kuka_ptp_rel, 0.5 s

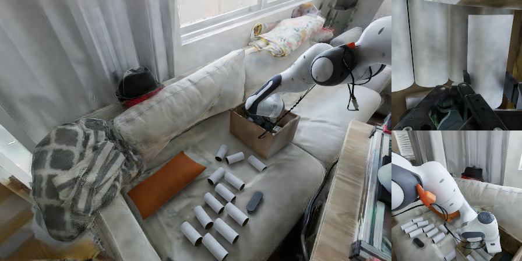R joints -33 97 4 -59 23 174 46, 596 -359 236, 32 -7 -94, 92 -21 33, 43. Camera 275 543 1071, 47 -54 -70, -79 -61 -6

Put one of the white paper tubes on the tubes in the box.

PTP_REL {A1 -0.06, A2 -0.04, A3 0.05, A4 -0.08, A5 -0.19, A6 0.05, A7 0.14}
GRIP(3.4)
